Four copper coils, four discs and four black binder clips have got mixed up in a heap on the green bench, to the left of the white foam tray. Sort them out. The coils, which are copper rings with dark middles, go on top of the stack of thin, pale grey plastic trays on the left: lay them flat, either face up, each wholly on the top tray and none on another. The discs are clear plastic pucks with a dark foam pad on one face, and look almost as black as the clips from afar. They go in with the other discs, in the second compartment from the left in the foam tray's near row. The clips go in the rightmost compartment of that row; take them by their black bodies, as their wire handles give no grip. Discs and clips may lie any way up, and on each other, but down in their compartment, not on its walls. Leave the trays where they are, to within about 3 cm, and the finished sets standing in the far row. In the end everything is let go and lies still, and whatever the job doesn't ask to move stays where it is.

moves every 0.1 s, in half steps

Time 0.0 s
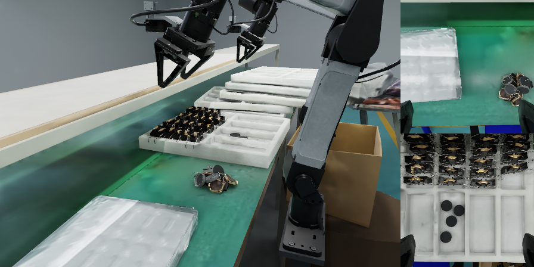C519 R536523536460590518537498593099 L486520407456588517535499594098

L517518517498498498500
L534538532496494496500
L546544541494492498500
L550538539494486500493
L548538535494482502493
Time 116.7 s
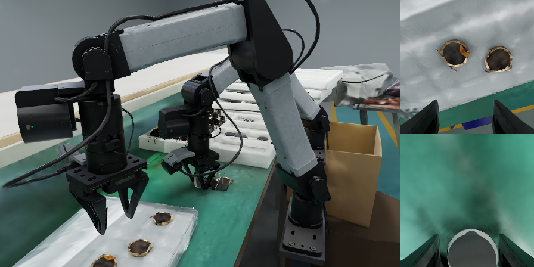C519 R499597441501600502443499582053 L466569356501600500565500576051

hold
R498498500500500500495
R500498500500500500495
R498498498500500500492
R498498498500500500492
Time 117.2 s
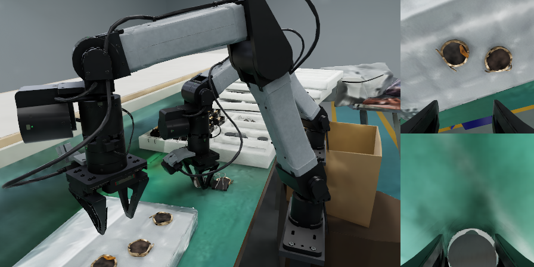C519 R499597442502600502443499582044 L466569356501600500565500576051

R498498498500500502492
R496498498498500502492
R496496500498500502492
R498496498498500502492
R498496498500500500492
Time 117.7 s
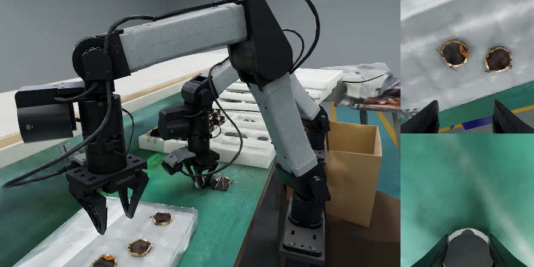C519 R499597442502600502443499582035 L466569356501600500565500576051

R498498498500500500495
R496496498498500502495
R490476493498500506506
R486454491496500506500
R484422491496500508500
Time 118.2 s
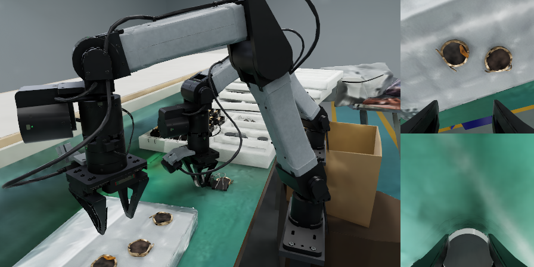C519 R499595441502600502443499582035 L466569356501600500565500576051

R486400493496500508500
R494396498498500504500
R498394500498500504500
R496426498496500506500
R494458496496500506500
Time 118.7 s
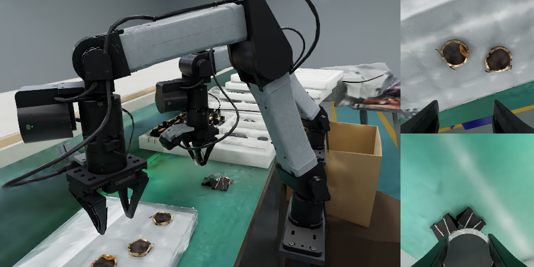C519 R499580441503600503443499582035 L466569356501600500565500576051

R498476498
R496476498
R496480498
R496480498
R496482500
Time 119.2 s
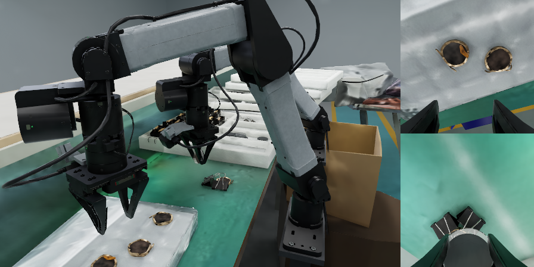C519 R499579441503600503443499582035 L466569356501600500565500576051

R498484500
R498486500
R498488500
R498488500
R500490500
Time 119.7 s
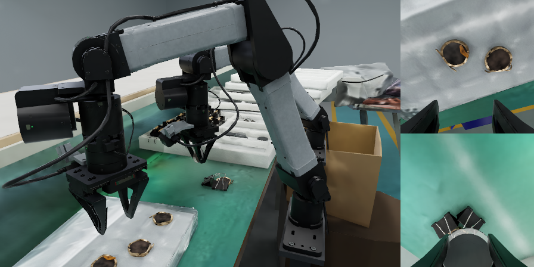C519 R499578441502600502443499582035 L466569356501600500565500576051

R500492500
R500496500
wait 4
R502504502
R502504502
R502504502
R502504502
R502504502
R517504527498500504500
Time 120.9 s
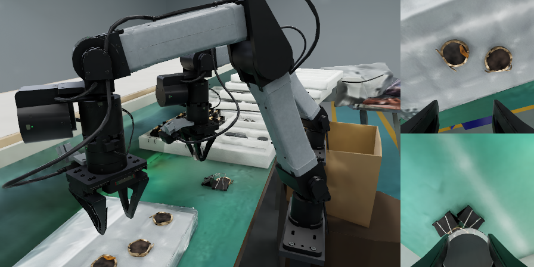C519 R499578442501600502443499582035 L466569356501600500565500576051

R533506552496500508500
R544500571491502512500
R535492556491500512500
R537496554491498510500
R543508554491496510500
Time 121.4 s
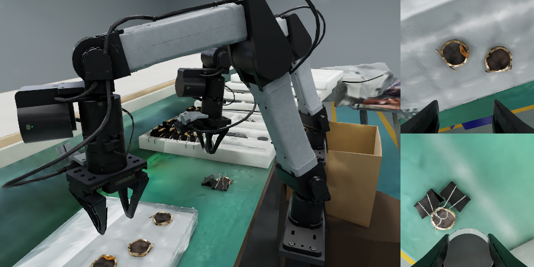C519 R506577454492600497446498584035 L466569356501600500565500576051

R552514565491498510500
R539508548492496508500
R540504544492496508500
R541508546489494509500
R551510559489494511500
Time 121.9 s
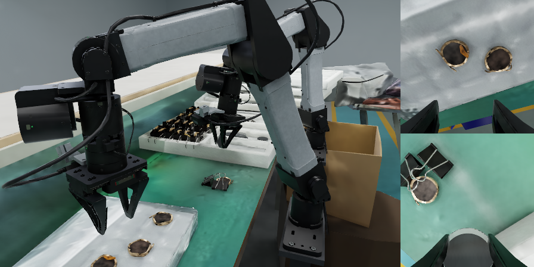C519 R516578467483598491447498585035 L466569356501600500565500576051

R551508561487494513500
R553508559487494513500
R553510557487492511500
R553510555487492513500
R551510555487490513500
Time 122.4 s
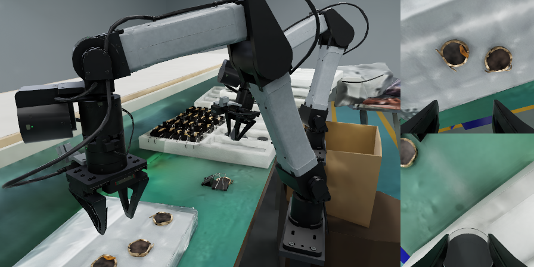C519 R527578483471595485449498586035 L466569356501600500565500576051

R549510551487490513500
R549512549485488513500
R551512547483486513500
R554512545483486511500
R537510518488484507500
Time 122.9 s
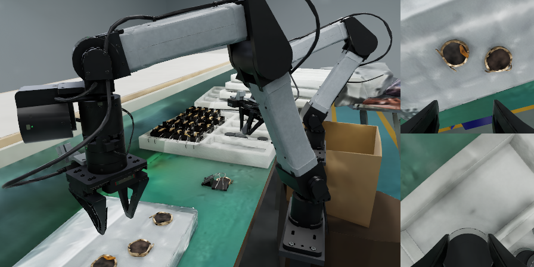C519 R537578497462590479451499587035 L466569356501600500565500576051

R535508518487482511500
R540508530483484513500
R546506541483486515500
R542514536481482519500
R540520534479480523500
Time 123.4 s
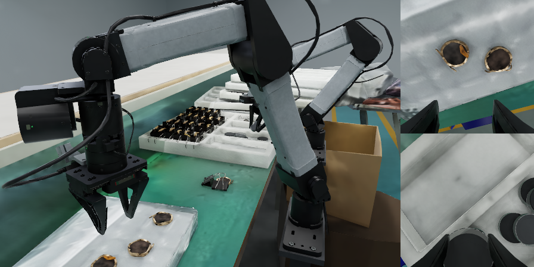C519 R547580509455585474454503589035 L466569356501600500565500576051

R533522524481478523500
R517534513489476521500
R506546506495478520500
R500546498497484514500
R499542488495488510500
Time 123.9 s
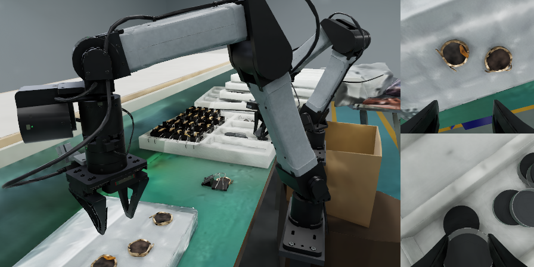C519 R551588514450581468448502585035 L466569356501600500565500576051

R499526486494492506500
R499516486490494503500
R492500494494494504514
R484490497498494506509
R482454497498494506500
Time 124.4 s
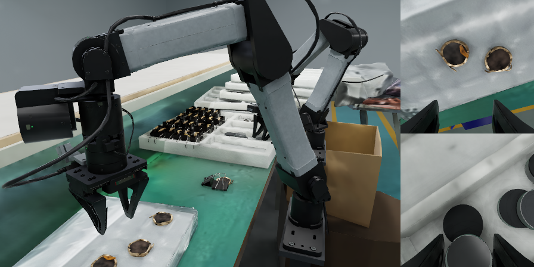C519 R551589514451580466445502584045 L466569356501600500565500576051

R482420497498496506500
R463404476500506496500
R447410453501518484500
R445444437496530472507
R451476439490542463507
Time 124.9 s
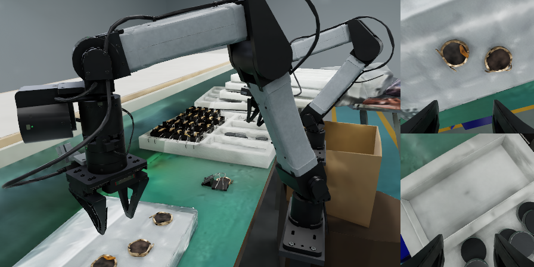C519 R544573503454583468443501582048 L466569356501600500565500576051

R459496446490546461500
R455498449496548464500
R449496449500548466500
R447496451502546468500
R443496451504546472508
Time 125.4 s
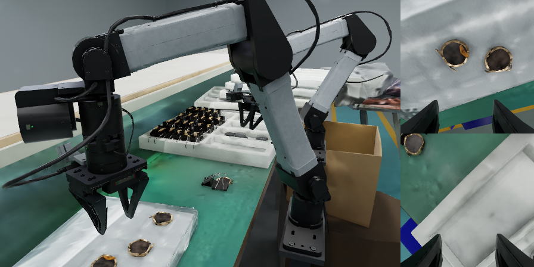C519 R536572489468591474460512591052 L466569356501600500565500576051

R441496447505546474508
R441496447505542476500
R441496445507542476500
R443498441509540476500
R443500439509538478500
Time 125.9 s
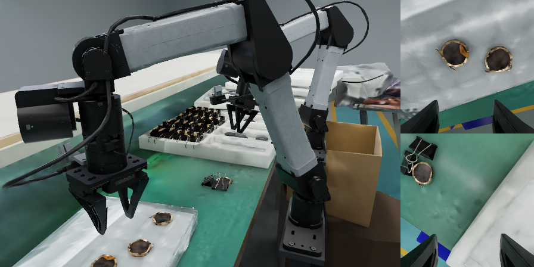C519 R526570475479596482480514597058 L466569356501600500565500576051

R443500439511538479508
R443500437511538479508
R444502435511536483500
R442504433511536483500
R442504431513536483500
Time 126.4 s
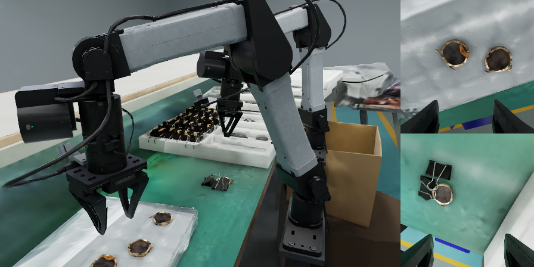C519 R516567462492599491500509600065 L466569356501600500565500576051

R442506431513534485500
R447520439513532487506
R457532450513528489506
R464538460513524489500
R472538466511518491500
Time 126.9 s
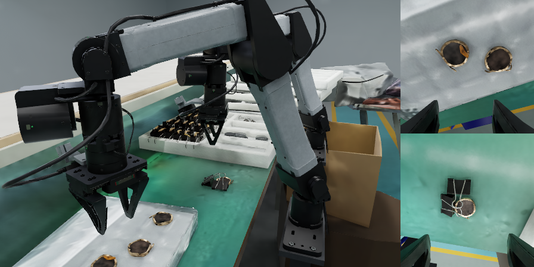C519 R508569451500600497517503598071 L466569356501600500565500576051

R476534471510514493500
R481528477508510494500
R487532485508506496500
R490536491506504498500
R494540494506502498500
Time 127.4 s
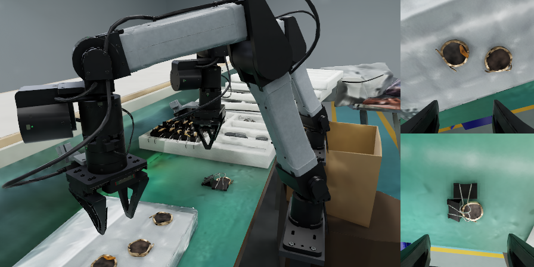C519 R506570448501600498523502597071 L466569356501600500565500576051

R496546496508500496500
R502552498508500494500
R500548498508500494500
R502544498508500494500
R500538498508500494500
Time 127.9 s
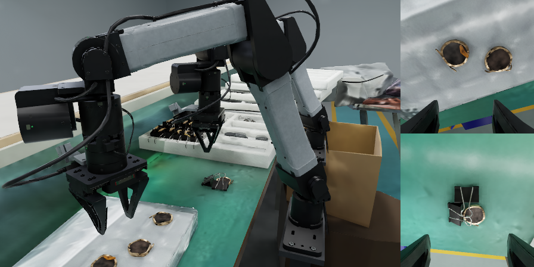C519 R505572448501600498523502597071 L466569356501600500565500576051

R502538498508498494500
R502536498508498494500
R502538498508498494500
R502532498506500496500
R502520500
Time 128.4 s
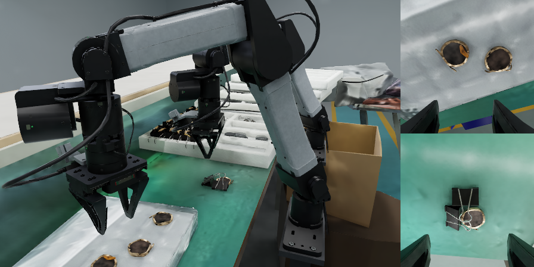C519 R506576448503600500523499597071 L466569356501600500565500576051

R500506500
hold
hold
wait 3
R496530494500498500495
R495558488500498500495
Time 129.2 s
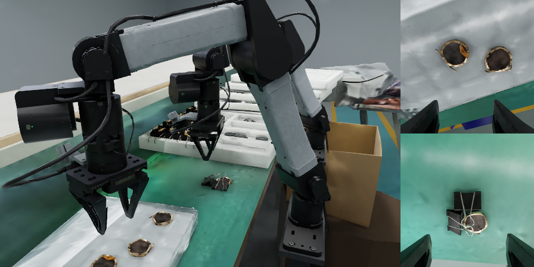C519 R504579447501600500523500597068 L466569356501600500565500576051

R501580486502498496492
R508582494504500494494
R508576500
R506558504
R504546504
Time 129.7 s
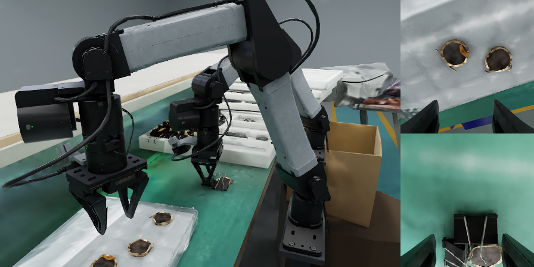C519 R505595445502600501522499597061 L466569356501600500565500576051

R504534504
R504528504
R504520504
R504516504
R502508506
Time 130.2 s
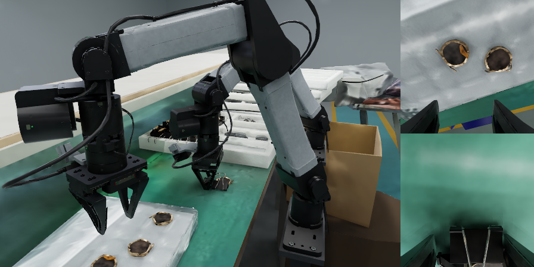C519 R505598445502600501523499597061 L466569356501600500565500576051

R501506510
R501508510
R501508510
R501508510500502498495
R503508510500502498495
R505506510502502498492
R506506508502500496492
R506506508502500496492
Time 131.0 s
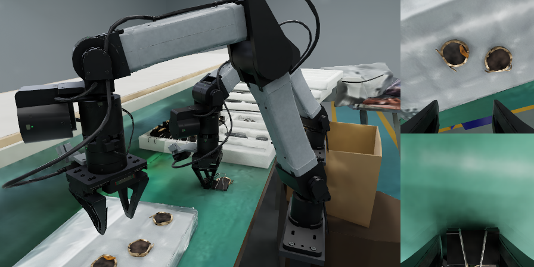C519 R504599445501600501523499597048 L466569356501600500565500576051

R506506508500500496492
R506506506500500496492
R506506506502500496492
R506506506500500496492
R506506506500500496495
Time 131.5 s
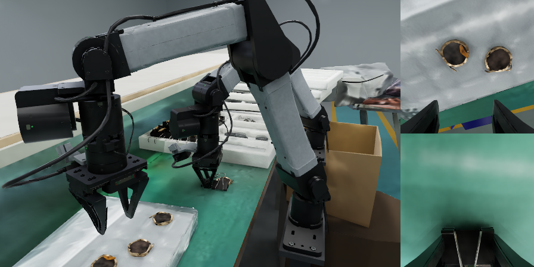C519 R504599445501600501523499597041 L466569356501600500565500576051

R504506506500500498495
R496480502498500502506
R488454497496500506500
R488418497496500506500
R486382495496500508500
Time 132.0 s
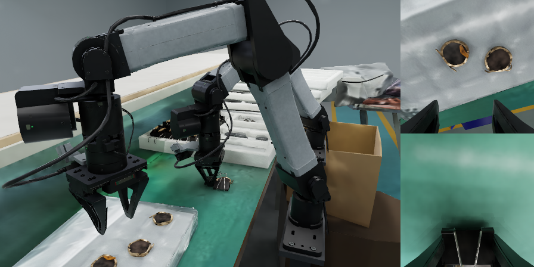C519 R507598447505600503523496597041 L466569356501600500565500576051

R478364491493500512500
R480360491493500512500
R478388491491500514500
R475418487489500517500
R479442489489500515500
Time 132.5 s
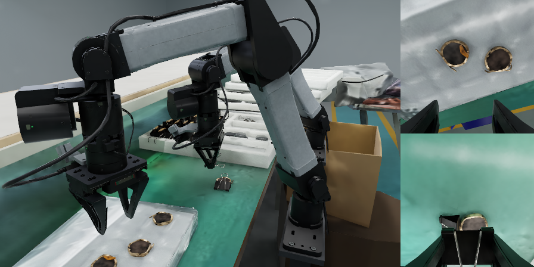C519 R507584447509600505522493597041 L466569356501600500565500576051

R482446493491500514500
R482446493491500514500
R482446491491500514500
R484452493491500514500
R490466495493500510500
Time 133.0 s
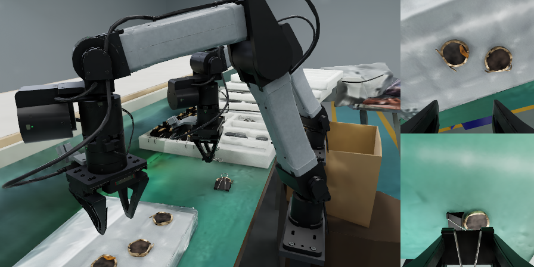C519 R505578446504600502523497597041 L466569356501600500565500576051

R494484498
hold
R500506498
R502506500
R502506500
R502506500
R502506500
R502506500
R502506500
R502506500
R502506500
R517506527
R529508554500502496500
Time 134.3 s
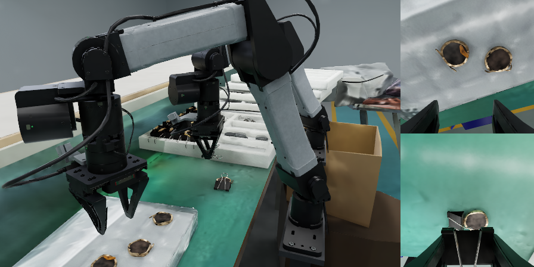C519 R506578448504600502523497597041 L466569356501600500565500576051

R540502574
R529488558
R531484554496500504500
R537490558
R542496572496500500500
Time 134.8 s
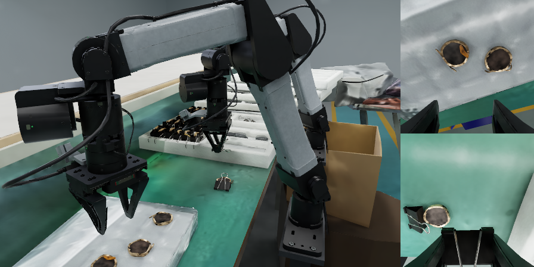C519 R513579463505600502526496596041 L466569356501600500565500576051

R533494556
R533494554496500500500
R537498558
R542500568
R533496554496498502500
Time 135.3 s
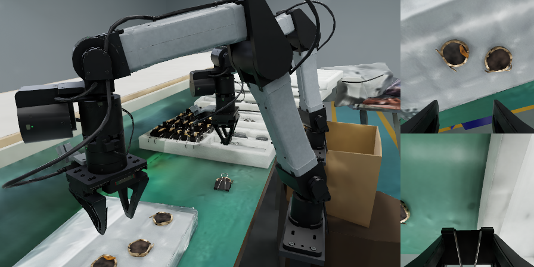C519 R520578477507600501529497596041 L466569356501600500565500576051

R533496552
R537500556496498500500
R544502569
R533502552
R535502550496496502500
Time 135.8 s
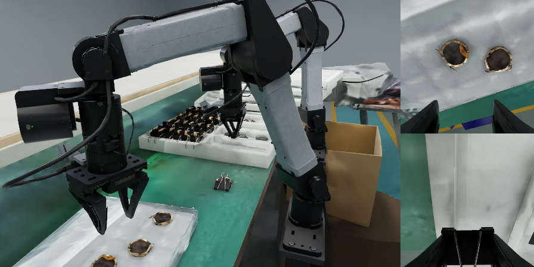C519 R527578490508600500531498595041 L466569356501600500565500576051

R537504556496496502500
R544504567496498500500
R533502548
R533500548498494500500
R537500556498494500500
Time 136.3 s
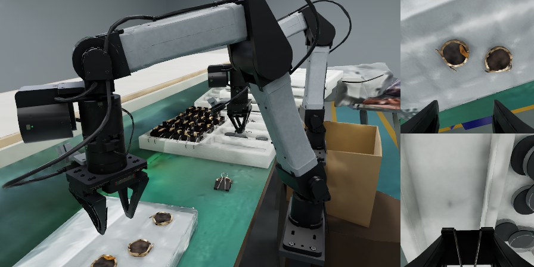C519 R534578503508600498533499595041 L466569356501600500565500576051

R544500569500496498500
R535500552500494498500
R541504550500492496500
R547508557500494496500
R556508567498496494500
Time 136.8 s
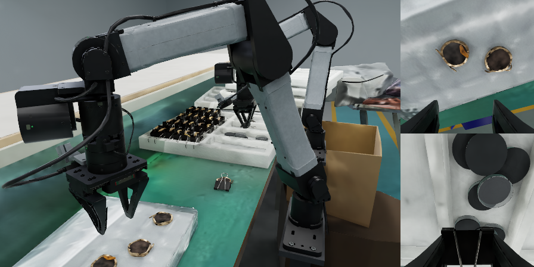C519 R540578517508600496535500594041 L466569356501600500565500576051

R545506551500494496500
R537504554500492498500
R532500564502492498500
R534498578502494498500
R523498559502490498500
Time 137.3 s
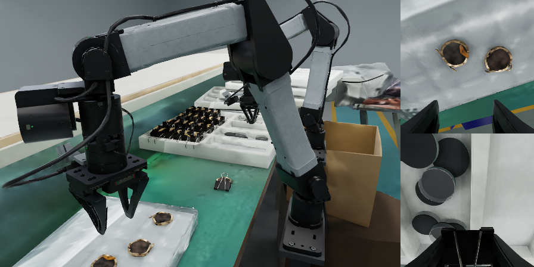C519 R548578530508600496537501593041 L466569356501600500565500576051

R521500561502490498500
R524502567502492498500
R532504580504494498500
R524502565504492498500
R524504565502492498500
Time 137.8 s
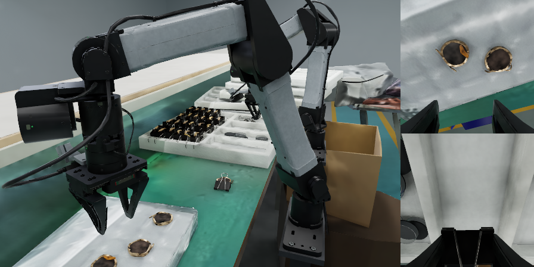C519 R554578543508600495538501593041 L466569356501600500565500576051

R528504572502492498500
R533504582502494498500
R525504563502492498500
R525514563502492498500
R528526566502494496500
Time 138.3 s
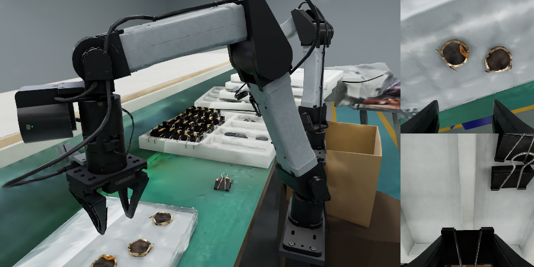C519 R560580556508600495538501592041 L466569356501600500565500576051

R534534576
R523526551500494496500
R519542523498494496500
R516562503496494496500
R519566491492496494500
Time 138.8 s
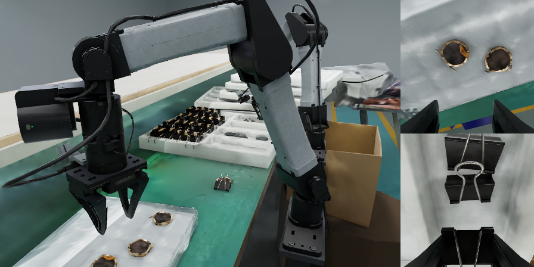C519 R564587565508600497537500593041 L466569356501600500565500576051

R521564479488498491500
R513552487494498494500
R511538491496498494500
R511528489494500494500
R500510498500498496514
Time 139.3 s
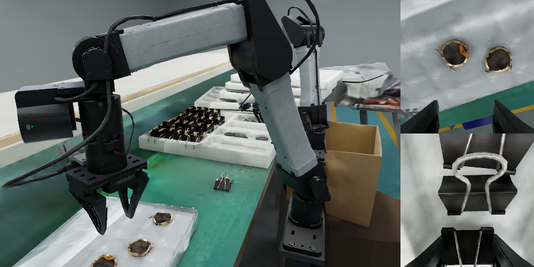C519 R565593564509599495536502593044 L466569356501600500565500576051

R490496507504496498509
R492462508
R492428508
R491392510506496500500
R489368513510496503500
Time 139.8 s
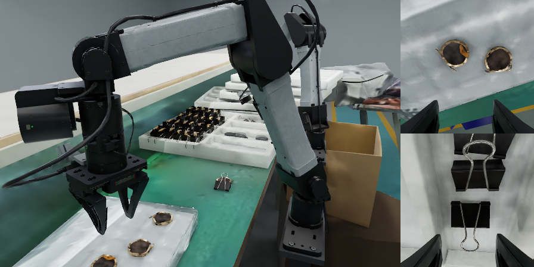C519 R565582563511599491536504593050 L466569356501600500565500576051

R487404515512498505500
R487452515512498505500
R494490504
R496496498
R496496498
R496496498
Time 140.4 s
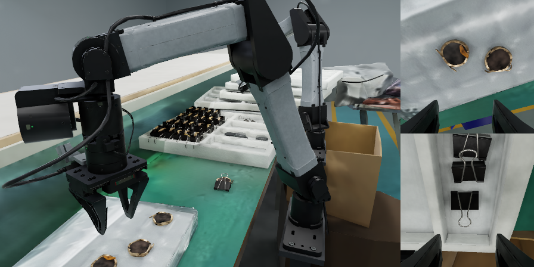C519 R564573565509600496536501593050 L466569356501600500565500576051

R498496498
R498496500
hold
hold
hold
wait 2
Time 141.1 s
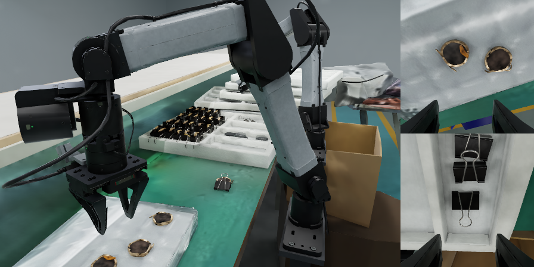C519 R564573565509599497535500594050 L466569356501600500565500576051

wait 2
R489498473500490500500
R477498445500480502500
R472500420498474502500
R483508439494482500500
R485512439492482500500
